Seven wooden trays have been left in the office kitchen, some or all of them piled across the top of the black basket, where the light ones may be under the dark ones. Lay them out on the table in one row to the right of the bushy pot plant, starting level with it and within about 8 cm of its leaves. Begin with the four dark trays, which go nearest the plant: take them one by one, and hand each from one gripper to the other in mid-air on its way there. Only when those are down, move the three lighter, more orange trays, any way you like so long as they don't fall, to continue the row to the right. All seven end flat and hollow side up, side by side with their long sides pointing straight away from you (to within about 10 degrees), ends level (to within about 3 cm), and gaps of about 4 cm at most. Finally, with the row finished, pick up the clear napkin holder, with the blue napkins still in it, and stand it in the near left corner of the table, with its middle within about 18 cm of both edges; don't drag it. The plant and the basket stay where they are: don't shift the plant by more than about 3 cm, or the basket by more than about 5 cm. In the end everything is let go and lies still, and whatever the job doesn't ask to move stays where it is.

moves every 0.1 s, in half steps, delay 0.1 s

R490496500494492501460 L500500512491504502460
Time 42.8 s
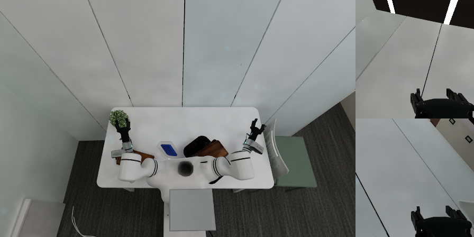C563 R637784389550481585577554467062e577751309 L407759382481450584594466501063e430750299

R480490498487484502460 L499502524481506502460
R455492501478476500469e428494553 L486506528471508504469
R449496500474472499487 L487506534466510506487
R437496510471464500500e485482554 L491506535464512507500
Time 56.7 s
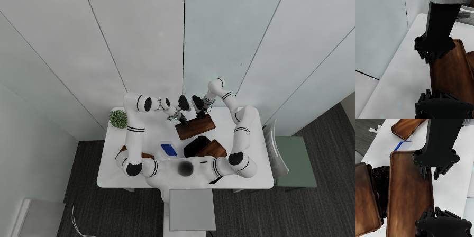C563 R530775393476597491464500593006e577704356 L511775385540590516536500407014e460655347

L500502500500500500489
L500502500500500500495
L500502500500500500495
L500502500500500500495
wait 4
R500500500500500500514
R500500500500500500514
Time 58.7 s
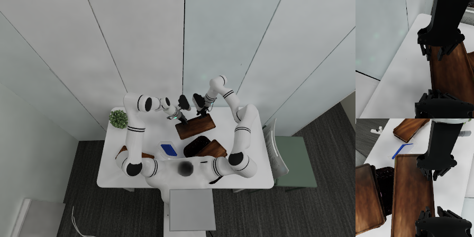C563 R532769392476597491463500593018e579701357 L511775388540590516536501407006e460657347

R544482503 L490508520498498502495
R559480499 L482510537498496502495
R575476503 L477510553500492500495
R549484501 L487510526
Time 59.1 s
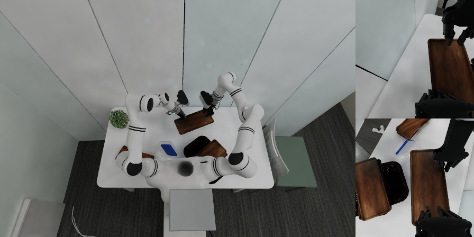C563 R542764393476597491463500593018e584698355 L508775396539590518539501408006e461660349

R547488501 L467520514498490500495
R555486501 L448526514498480500495
R569484501 L435528522500474500495
R543490500 L458516514500484500495
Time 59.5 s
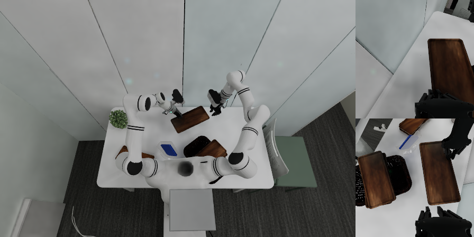C563 R553761393476597491463499593018e590695353 L500780400538590521548500412006e457663351

R531494500 L456518504500484500495
R531492500 L445524497500478500495
R536490501 L429530496500474500495
R524494501 L455516499500484500495e456508504
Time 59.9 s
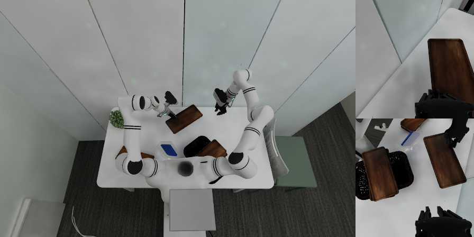C563 R560760393476597491463500593018e592694352 L489784400534590526559501419006e450664352

R510498500 L451518499500482500495
L443524499502480500495
L427530496498474502495
L455518499500484500495
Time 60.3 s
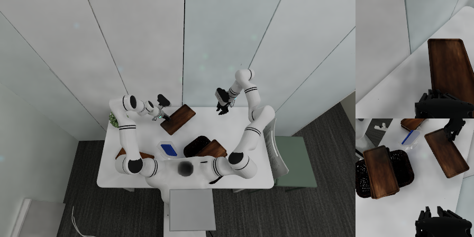C563 R562759394476597491464500593018e593693352 L478789400530591530570501429006e441666353

L456518497500484498495
L442524495500478500495
L425530495500474502495
L456520495500482500495
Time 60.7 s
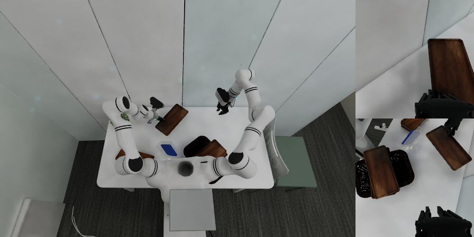C563 R562759393476597491464500593018e593693352 L467793399525590534580501440006e433670353

L452520495500482500495
L444524495498478498495
L428530494498474500495
L452520497500484500495
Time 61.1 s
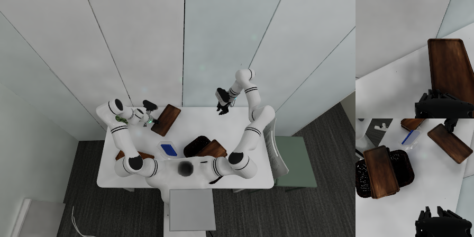C563 R562759393476597491464500593018e593693352 L456798398521591537588500452006e425674351

Re504490499 L454520497500484500495
Re504488499 L444524497500478500495
R499498504 L427530496500474502495
L452520497500484502495
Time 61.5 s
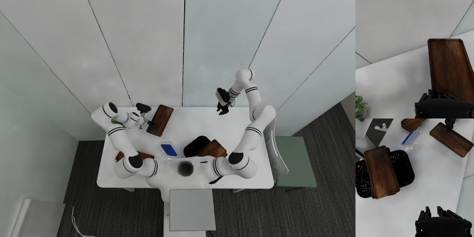C563 R562759393476597491464500593018e594692351 L445803398515591540594500465006e418678349

L454520495500484500495
L444524497500478500495
L424530493500474502495e478524487
L452520497500484500495
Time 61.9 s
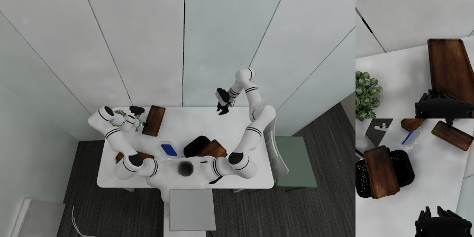C563 R562759393476597491464500593018e594692351 L434807397509591541598500480006e413683347

L460520494500488502495
L460522496500484500495
L458522494500486500495
L466518495500488500495
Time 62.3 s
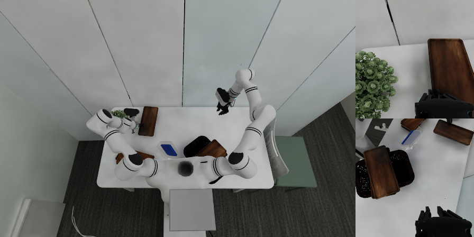C563 R562759393476597491464500593018e594691351 L425811396504591542600500491006e410687345

L474514495500490500495
L482514498500492500495
L488514500
L492512498500496500495
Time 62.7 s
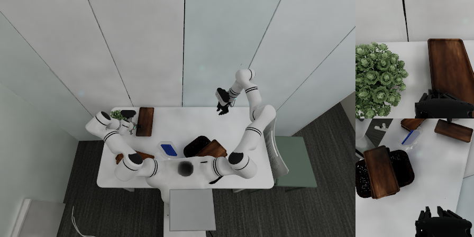C563 R562759393476597491464500593018e594691351 L419814396501590543600501497006e408689343

L495512497
L494512499
L494510499500498500495
L496510499500496498495
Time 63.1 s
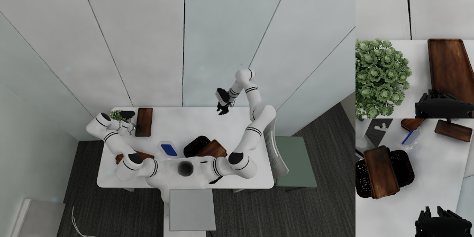C563 R562759393476597491464500593018e594691351 L417816396500590543600501499006e407692343

L496508499
L496504497
L502502498e507498505
L504500501e509498508
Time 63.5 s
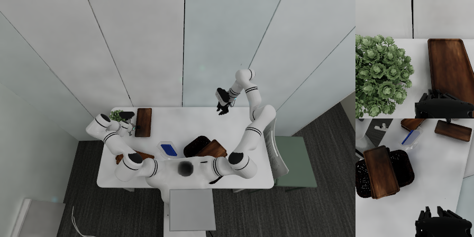C563 R562759393476597491464500593018e594691351 L416818395499590543600500502006e407693342

L505500503
L504502501
hold
hold
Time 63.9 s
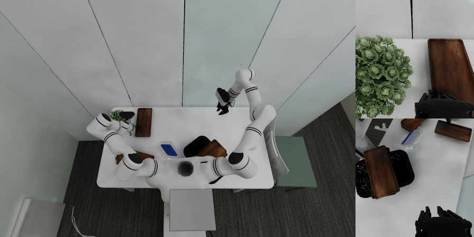C563 R562759393476597491464500593018e594691351 L417818396500590543600500501006e407693343

hold
hold
hold
hold
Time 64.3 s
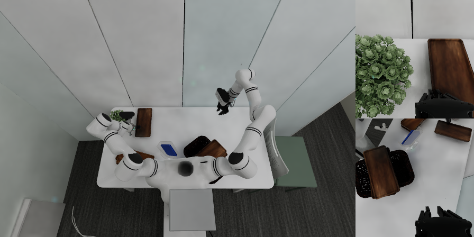C563 R562759393476597491464500593018e594692351 L417818395500590543600500501006e407693343

R492510480500496500500 L502508502
R483522462500492498500 L502518502
R479532449500488500500 L503522496
R476536444500488500500 L503520496498500502495
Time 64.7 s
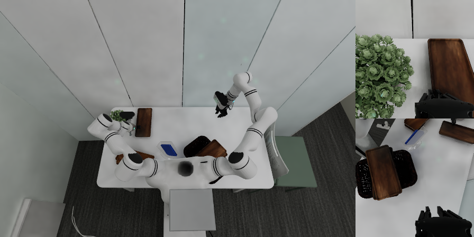C563 R559762388478597491460499592018e597695349 L416820396499590543600500501006e408695343

R478536445498488500500 L502516498
R476536446498488500500 L504512501
R474536444500488498500 L502510498
R475538442500486498500 L502510498
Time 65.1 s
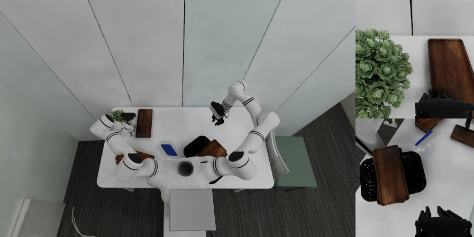C563 R554769377479597489452500588018e601701345 L417823396499591542600501501006e409697344

R485526462500492500500 L502506500
R485526462500492500500 L502502500500500500514
R479532453500490498500 L500500498502500500508
R473538442500488498500
